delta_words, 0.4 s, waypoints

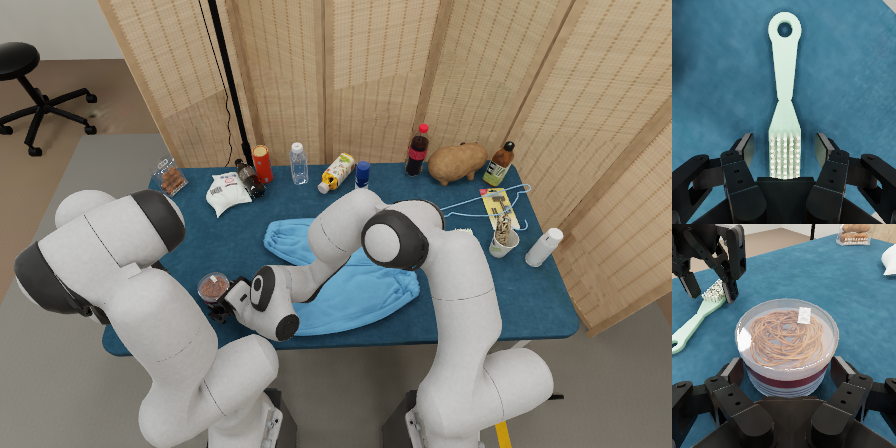R -333 1070 482, -69 53 50, 58 -1 81, 82. L -526 1080 474, 0 100 0, -76 0 -65, 58. Camera 1102, 1 82 57, 100 -1 0

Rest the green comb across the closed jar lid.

R left 7 down 6 near 19 tipnear 1 ccw 1 close 39 L left 1 down 1 away 1 tipaway 0 close 58
